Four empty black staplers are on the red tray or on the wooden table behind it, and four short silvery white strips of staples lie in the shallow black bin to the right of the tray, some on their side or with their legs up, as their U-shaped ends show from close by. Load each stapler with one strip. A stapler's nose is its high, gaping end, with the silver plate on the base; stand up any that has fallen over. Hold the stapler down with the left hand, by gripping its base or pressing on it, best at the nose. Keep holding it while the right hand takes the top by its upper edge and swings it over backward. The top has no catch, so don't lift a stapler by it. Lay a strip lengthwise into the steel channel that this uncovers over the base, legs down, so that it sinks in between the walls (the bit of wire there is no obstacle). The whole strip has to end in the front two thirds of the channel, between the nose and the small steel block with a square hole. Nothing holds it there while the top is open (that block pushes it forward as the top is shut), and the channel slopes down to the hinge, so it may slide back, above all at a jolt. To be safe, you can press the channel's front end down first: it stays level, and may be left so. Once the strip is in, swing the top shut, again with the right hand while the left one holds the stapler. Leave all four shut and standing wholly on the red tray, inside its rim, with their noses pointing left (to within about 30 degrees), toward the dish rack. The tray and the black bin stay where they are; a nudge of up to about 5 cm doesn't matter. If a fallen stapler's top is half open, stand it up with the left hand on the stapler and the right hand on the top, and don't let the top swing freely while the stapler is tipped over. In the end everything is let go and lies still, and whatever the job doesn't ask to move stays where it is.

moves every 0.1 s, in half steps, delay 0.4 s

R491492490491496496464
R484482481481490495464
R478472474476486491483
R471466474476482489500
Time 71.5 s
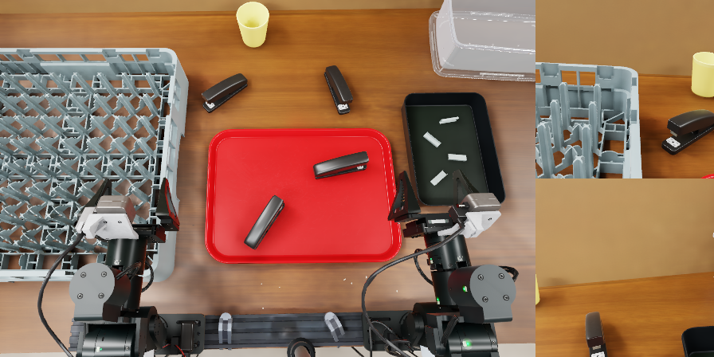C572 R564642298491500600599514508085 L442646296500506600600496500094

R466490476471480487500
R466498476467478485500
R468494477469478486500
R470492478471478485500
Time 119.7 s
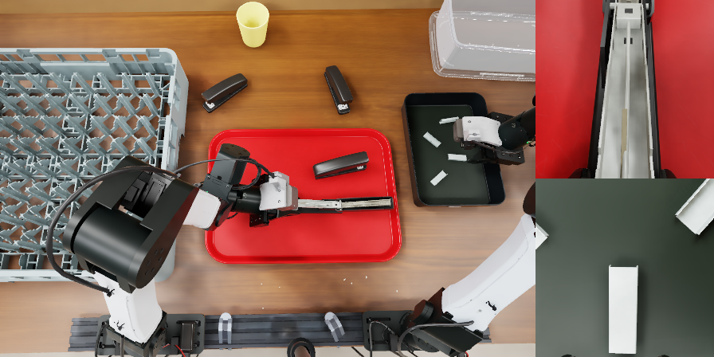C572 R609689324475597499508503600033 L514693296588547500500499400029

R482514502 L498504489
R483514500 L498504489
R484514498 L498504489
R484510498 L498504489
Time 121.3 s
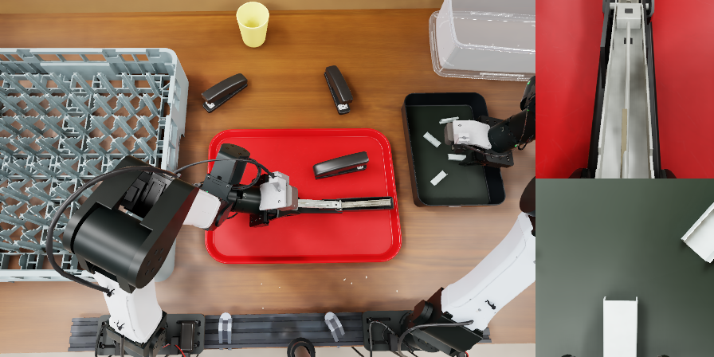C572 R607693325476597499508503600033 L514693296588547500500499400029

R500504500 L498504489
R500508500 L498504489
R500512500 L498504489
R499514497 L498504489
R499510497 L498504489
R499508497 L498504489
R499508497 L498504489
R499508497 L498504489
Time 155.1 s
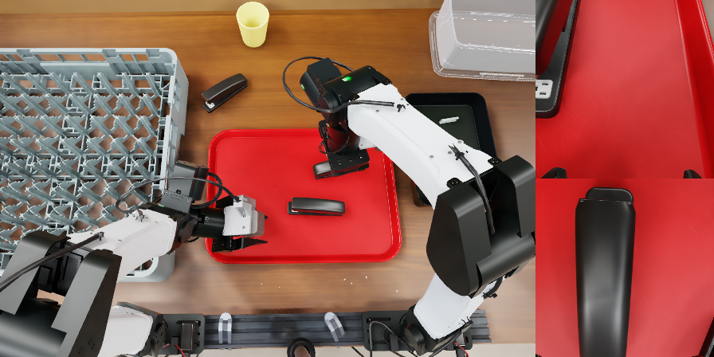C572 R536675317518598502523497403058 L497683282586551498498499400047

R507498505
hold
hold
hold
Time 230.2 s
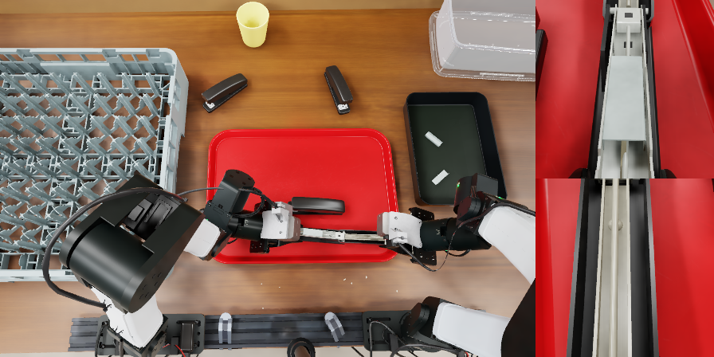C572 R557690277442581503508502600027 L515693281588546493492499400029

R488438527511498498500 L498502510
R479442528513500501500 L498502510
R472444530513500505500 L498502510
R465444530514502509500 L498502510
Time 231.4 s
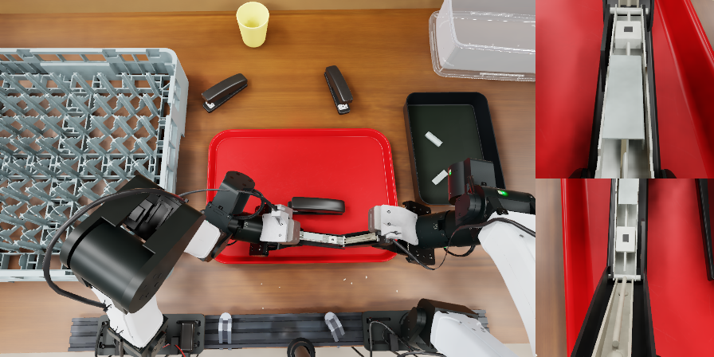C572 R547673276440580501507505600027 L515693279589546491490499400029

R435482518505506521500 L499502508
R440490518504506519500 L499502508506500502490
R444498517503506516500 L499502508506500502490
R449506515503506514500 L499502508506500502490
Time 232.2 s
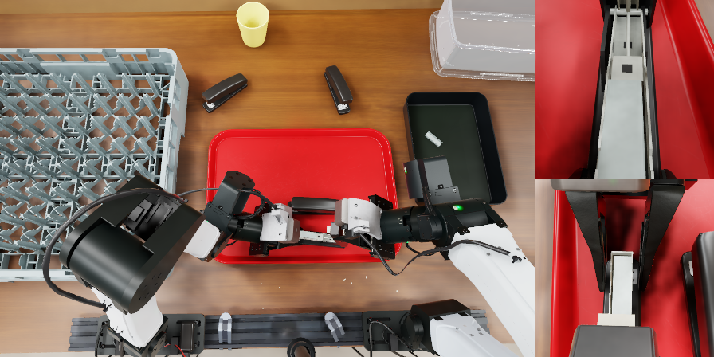C572 R528672279428569503507503600027 L515693280588546491491498400029

R472530513502504507500 L500502506
R482520513 L500502506
R489520513 L500502506
R488522515503504497500 L500502506
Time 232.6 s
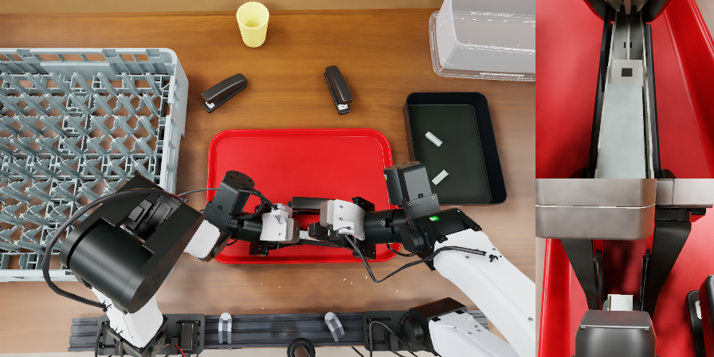C572 R520677279422563503506503600027 L515693280588546491491498400029

R488524515503504497500 L500502506
R492516514506504496500 L500502506
R496514516506504496500 L500502506
R496516516506504496500 L500502506
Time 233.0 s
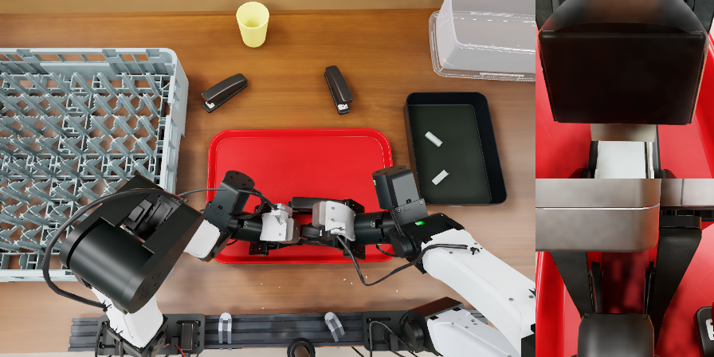C572 R518680279421561503507504600027 L515693280588546491491499400029

R496518516506504496500 L500502506
R497520514508504497500 L500502506
R496520516508504497500 L500502506
R497514514507504494500 L500502506
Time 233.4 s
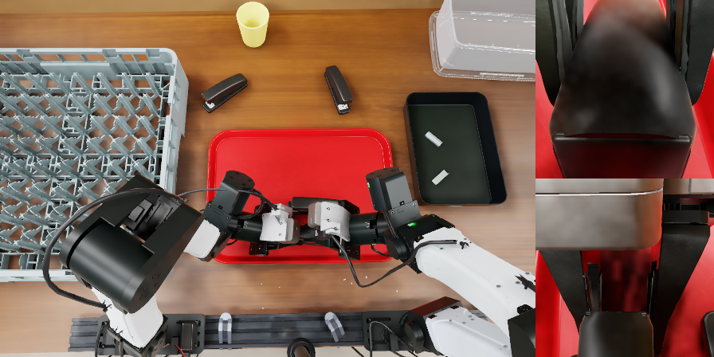C572 R517682279421561502507505600027 L515693280588546491491499400029

R499508515507504494500 L500502506
R501506515508504495500 L500502506
R501504515508504495526 L500502506
R501504513508502495526 L500502506
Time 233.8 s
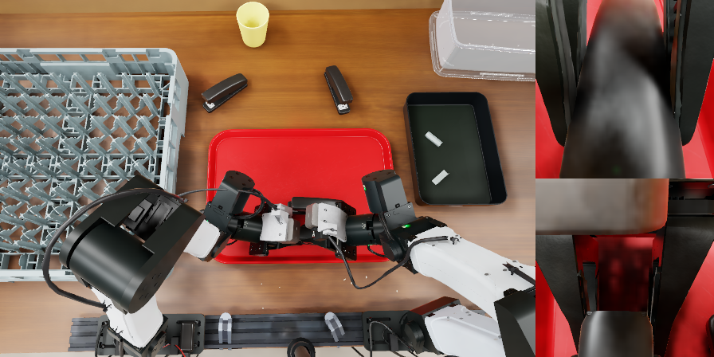C572 R516685279420561502507506600027 L515693280588546492491499400029

R498502510505502498513 L500502506
R496498505 L500502506
R496498500 L500502506
R496498499 L500502506
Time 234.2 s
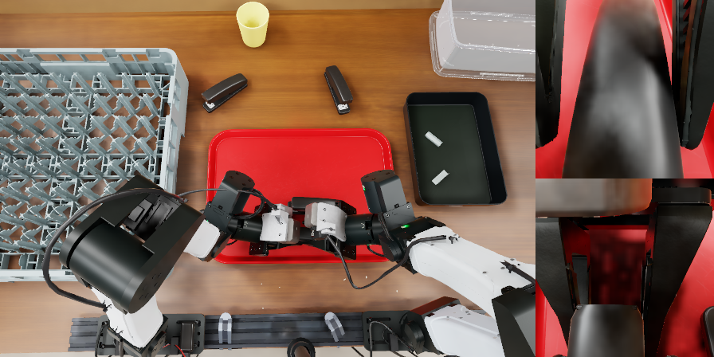C572 R517686281422563505510503599052 L515693280588546491491499400029

R496498499 L500502506
L500502506
L500502506
L500502506
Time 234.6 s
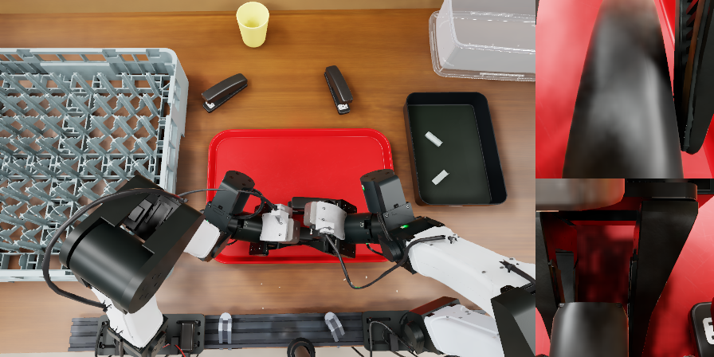C572 R516686282423563507510502599052 L515693280588546491491499400029

L500502506
L500502506
L500502506
L500502506
L500502506
L500502506
L500502506
L500502506
L500502506
R505470508507500503500 L500502504
R513442518513500505500 L499500502
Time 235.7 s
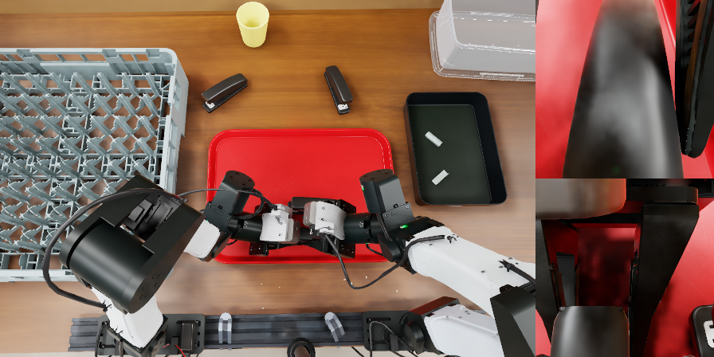C572 R516686281422563506510502600052 L515693280588546491491499400029

R514418531523502507500
R517408534522506504500 L499500502501498503520
R523414519511510498500 L499500504501498503520
R532424516499520491500 L499500504501498503517
R538430525494528487500
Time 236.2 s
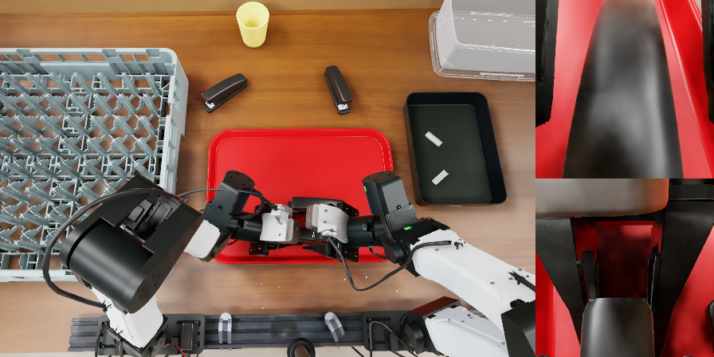C572 R518682280422563506510503599052 L515693280588546491491499400029

R540444553496534483500 L483476511507496498500
R538458574496534483500 L467452520512494496500
R538470581496532481500 L462432528518496492500
R538480587493532480506 L472408528524498488500
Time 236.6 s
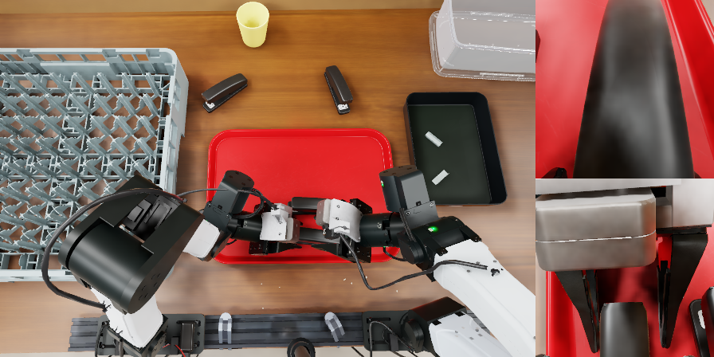C572 R522671278425565507516508598052 L515693280588546492492500400047

R539484596493534478506 L486384520527502480500
R535486584496530481500 L501386515526506478500
R536490584496532481500 L504382512524504477500
R539490590494534481500 L503378508519502479500
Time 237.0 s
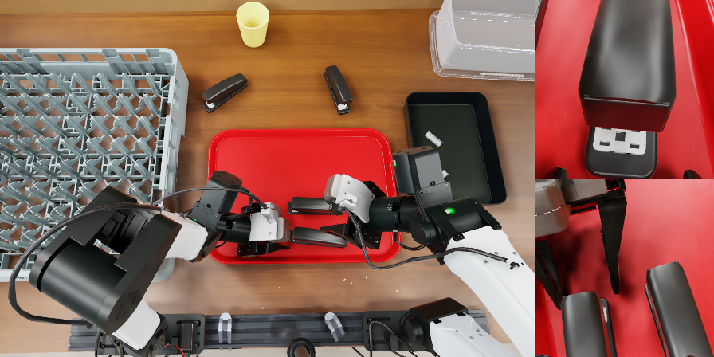C572 R526666289432572513532512594057 L506690280585553497499497400047

R536490586496532481500 L507376511519502477500
R538490587494534481500 L507372515517500477500
R540490592495536479500 L506366517515496478500
R540490588496534481500 L509362522517496479500
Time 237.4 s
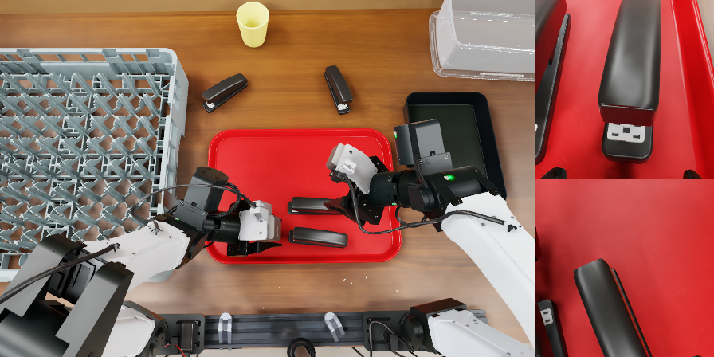C572 R528666300439577517543514589058 L503680280585553501500501400047

R541492590494534481500 L504356536515492478500
R544492594493536478500 L495358541510488480500
R541492588497532480500 L495366541510488480500
R543490589497534480500 L485376550509488482500
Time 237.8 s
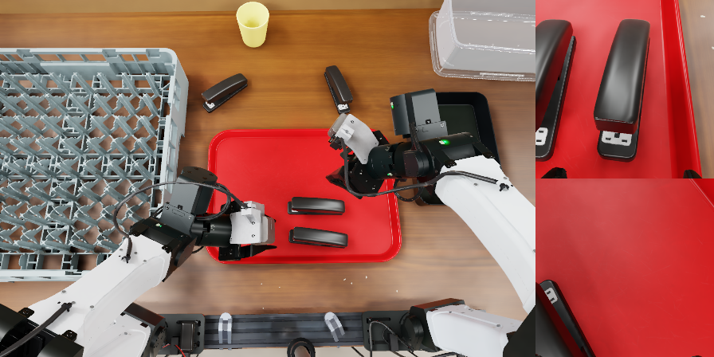C572 R531666312447582521556515582058 L501670278585553505504502400047

R546490592495536479500 L474388557502488484500
R542490587496534481500 L479398556506492483500
R545492585497536480500 L480418563510498480500
R547492586495536479500 L477436566510504478500
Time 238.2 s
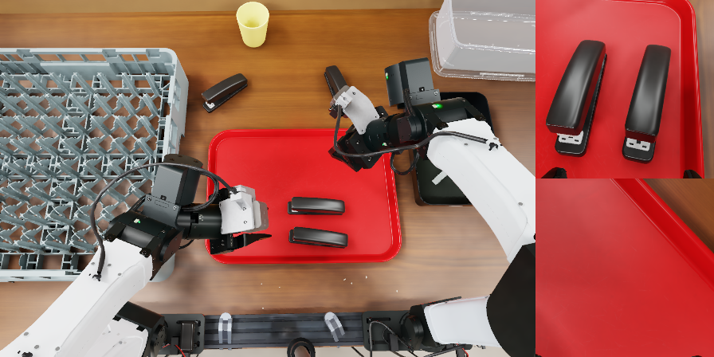C572 R534666323456587522567515573058 L496661283583555510514498401047

R543492578496532481500 L484440558513506477500
R542494576496532481500 L495454558520508475500
R542492576497534480500 L503468561522508476500
R538492568500528483500 L507468556522508476500
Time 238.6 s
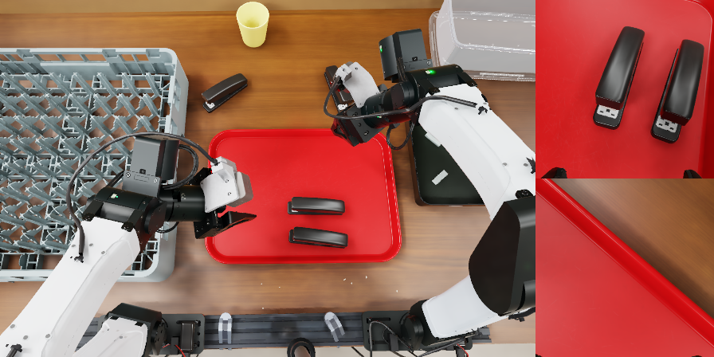C572 R536666337467592523578513561058 L487659292580559513525487404047

R535492565500528483500 L516474555524504477500
R531492559498526482500 L522472555527502478500
R527492557500524483500 L522480543519500479500
R527494549499522485500 L524490526508500479500
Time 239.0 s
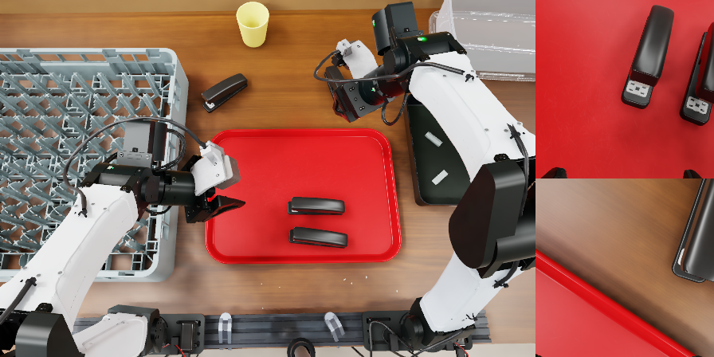C572 R538667346475594523585510551058 L484665297580559511525484404047

R525494542499520485500 L523486524507498481500
R522492538501518485500 L523482524507498481500
R520494533501514487500 L523476519508500484500
R516494525502512488500 L523472517506502483500
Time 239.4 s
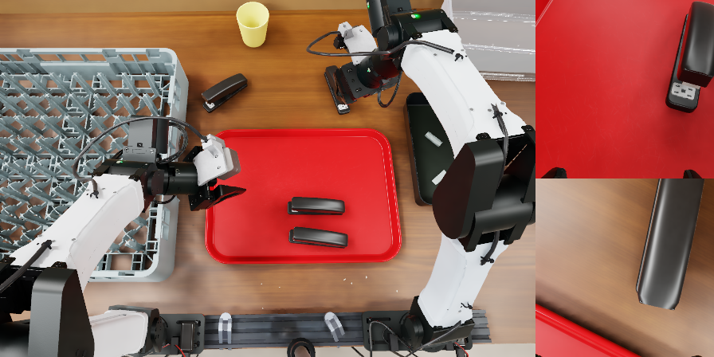C572 R540667352482596521590508542058 L485669305580556518526494404047

R517494517501510487500 L523466519511502483500
R517496511499510487500 L522462521513502483500
R517496511498510489500 L522462521513502483500
R518498509496512488500 L522462521513502483500
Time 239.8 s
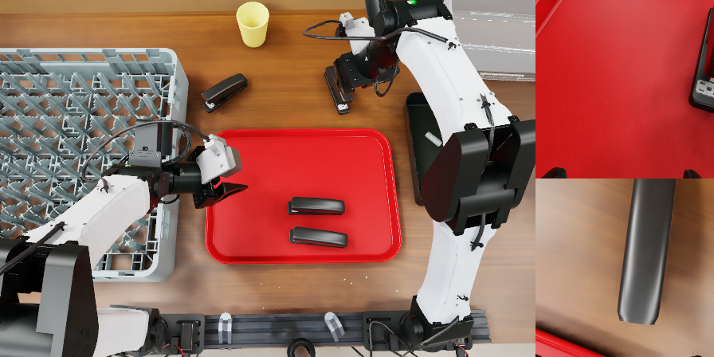C572 R541667356486597520593507536058 L485674308580556522530495405047

R518498509498510489500 L523462519511502483500
R515496510502508490500 L521458512508504484500
R515494510504504491500 L522456510508506484500
R514492509504504491500 L521454508510506485500
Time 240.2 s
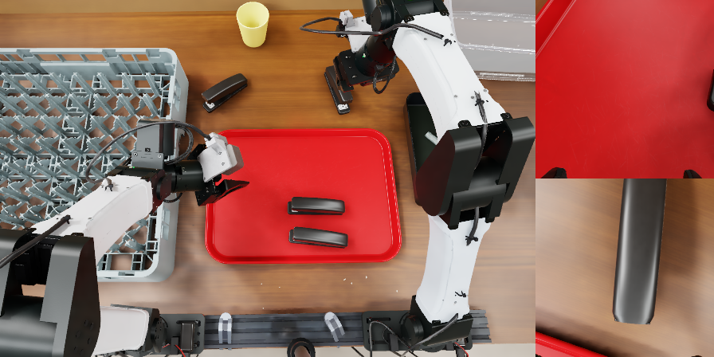C572 R541667356488598516594506532058 L486675310580555525532498405047

R514492509504502491500 L521454508510506485500
R514492509504502491500 L521452508510506485500
R512496507503502493500 L522452508511508483500
R509500504 L519454507510508485500
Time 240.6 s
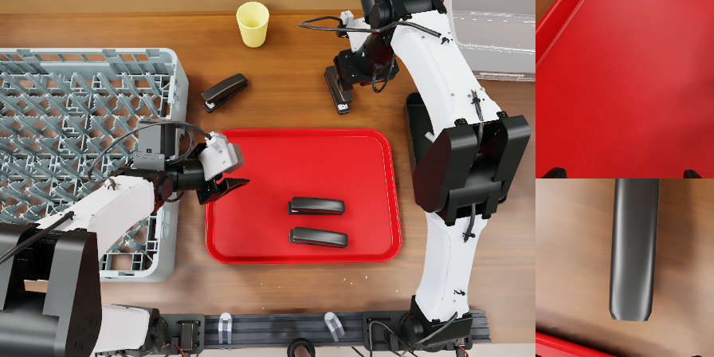C572 R542668356489598516595506530058 L486675311579555526533497406047

R506502502 L518458505508508486500
L512462507509506488500
L510468508507504492500
L505478508506502496500
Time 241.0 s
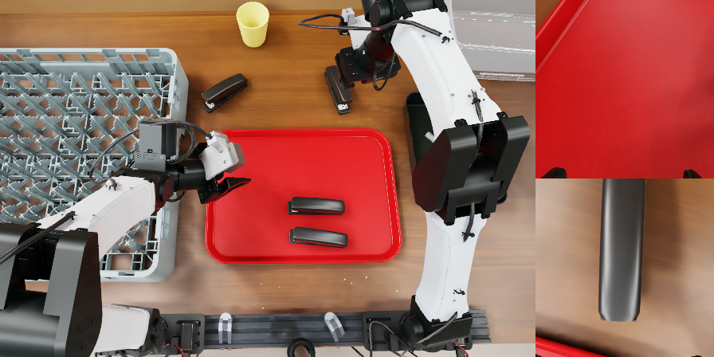C572 R543667357493598517596502529058 L487674311581553526533497406047

L502490507
hold
hold
hold
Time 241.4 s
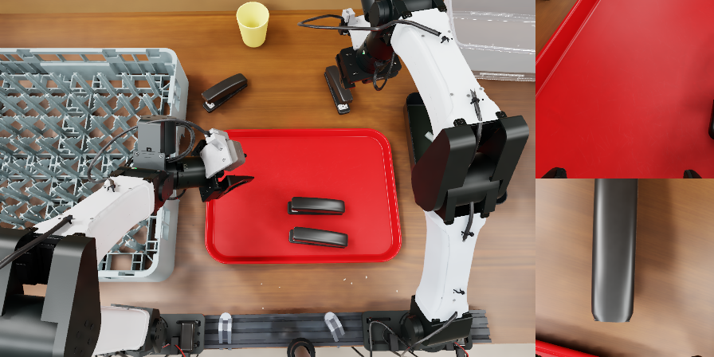C572 R543667358494598517596501529058 L488670311584548526530498405047

hold
R496528505498500499500
R494558511494500500500
R494564511494500500500
R491574514494502500500
R488568521
R486574525
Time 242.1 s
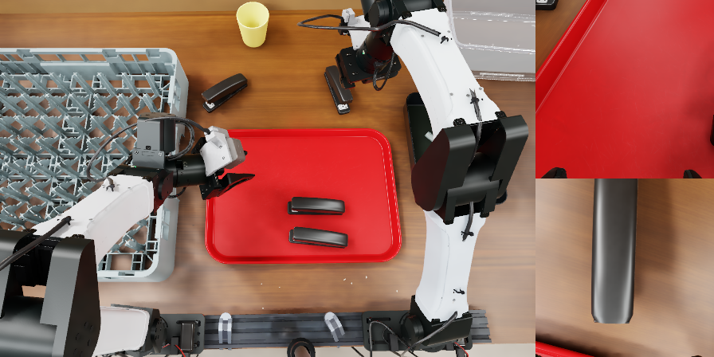C572 R543671359494598516596501529058 L489669312584548526530499405047

R487574523498502499500
R490552520
R490536520
R492524522506500500500
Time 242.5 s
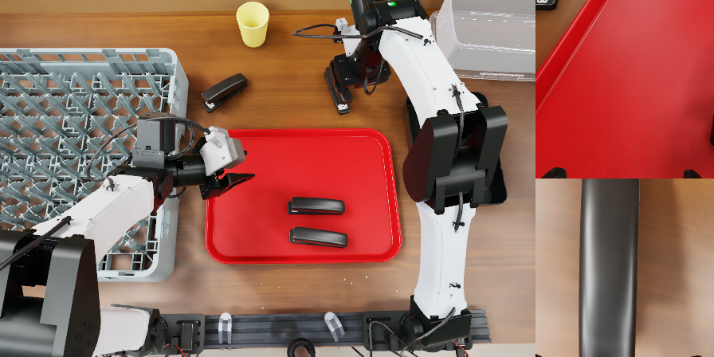C572 R542681362494599515596501528058 L489669312584548526530499405047

R492524521506500500500
R493526512
R494526511
R495516509
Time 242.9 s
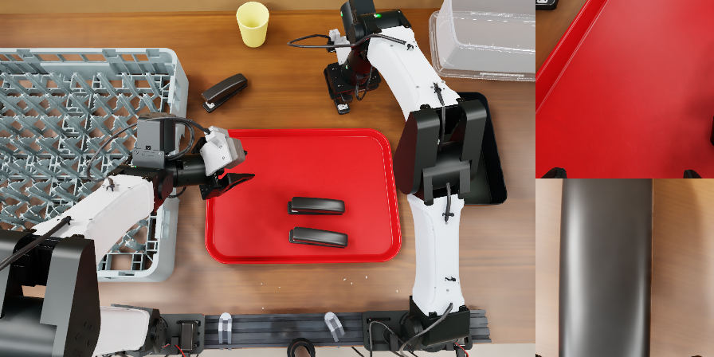C572 R541690365494599515596501527058 L488669312584548526530499405047

R496512511
R495510513504500500500
R494514515
R496518511
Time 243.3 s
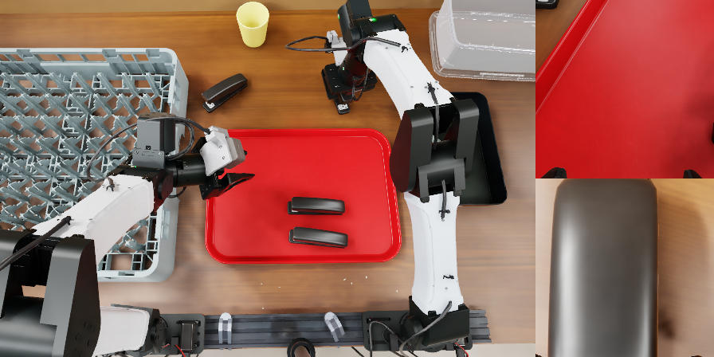C572 R540694366494599515596502527058 L488669312584548526530499405047

R496514509
R497508507
R498506506
R497506503
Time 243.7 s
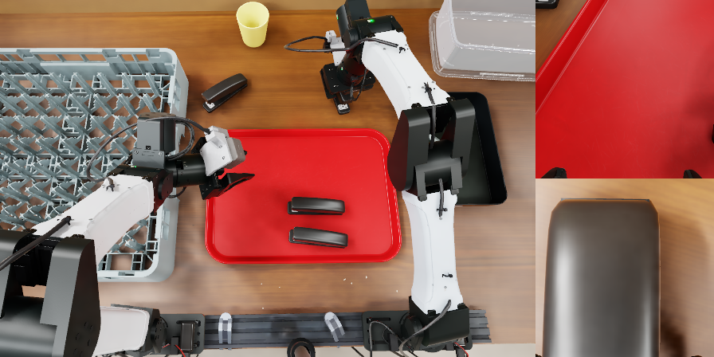C572 R540695368494599516596501527058 L488669312584548526530499405047

R497506503
R497506501
R498506499
R501506498
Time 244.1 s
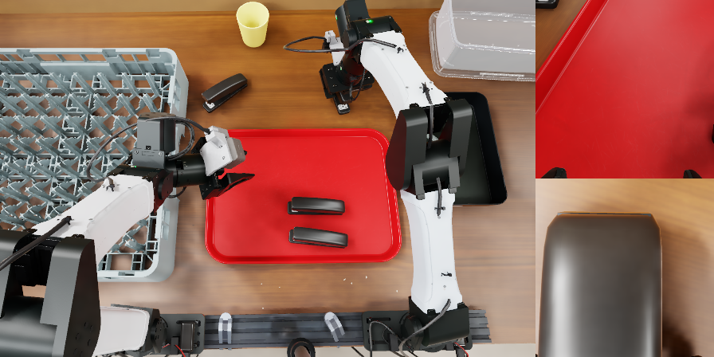C572 R540695368494598516596501527058 L488670312584548526530499405047

R501506498
R501506496
R501506496
R501506496
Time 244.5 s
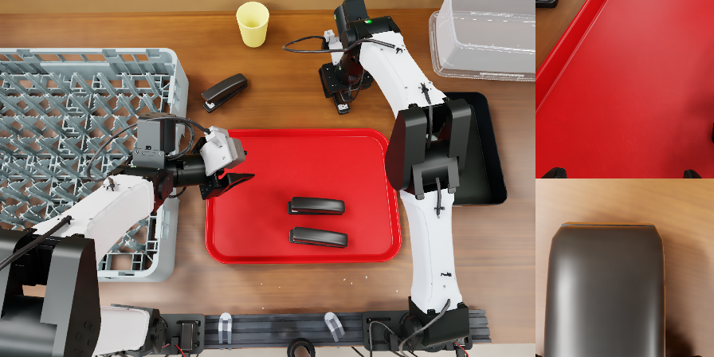C572 R539695369494598517596501527058 L488670312584548526530499405047

R501506496
R501506496500500500460
R501506496500500500460
R501506492497500501464
R502506488496500500472
R502506488496500500473
R502506490496500500473
